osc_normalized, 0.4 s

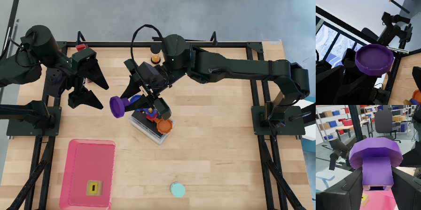R -43 82 374, -55 82 -14, 83 54 -13, 26. L -23 140 385, -61 -79 -7, -36 35 -87, 77. Camera -226 -8 932, 31 0 -95, 0 -100 -1

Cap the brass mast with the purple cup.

[0.000, 0.000, 0.000, 0.000, 0.000, 0.000, 1.00, -0.035, -0.046, 0.004, 0.006, 0.006, -0.001, -1.00]
